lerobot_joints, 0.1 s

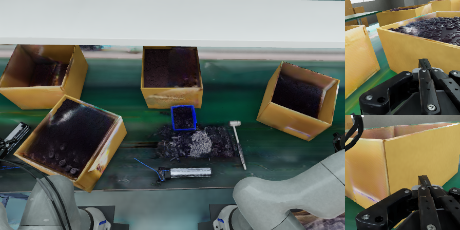R joints -58 51 -27 -103 99 76 37, 357 -825 111, 97 25 -7, 24 -97 -9, 0. L joints 90 41 -17 -109 -44 80 -20, 316 628 149, 53 -84 -10, -84 -51 -15, 0. Camera -8 -11 942, 50 -4 -87, -2 -100 3
{"right_j1.pos": -57.8, "right_j2.pos": 51.2, "right_j3.pos": -26.7, "right_j4.pos": -103.1, "right_j5.pos": 98.8, "right_j6.pos": 75.7, "right_j7.pos": 36.6, "right_grip.pos": 0, "left_j1.pos": 89.7, "left_j2.pos": 40.9, "left_j3.pos": -17.2, "left_j4.pos": -108.8, "left_j5.pos": -43.8, "left_j6.pos": 80.0, "left_j7.pos": -20.0, "left_grip.pos": 0}

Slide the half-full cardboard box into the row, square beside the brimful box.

{"right_j1.pos": -57.6, "right_j2.pos": 51.7, "right_j3.pos": -25.8, "right_j4.pos": -101.3, "right_j5.pos": 100.9, "right_j6.pos": 78.4, "right_j7.pos": 47.0, "right_grip.pos": 0, "left_j1.pos": 91.7, "left_j2.pos": 43.7, "left_j3.pos": -17.3, "left_j4.pos": -105.0, "left_j5.pos": -39.2, "left_j6.pos": 75.7, "left_j7.pos": -11.3, "left_grip.pos": 0}
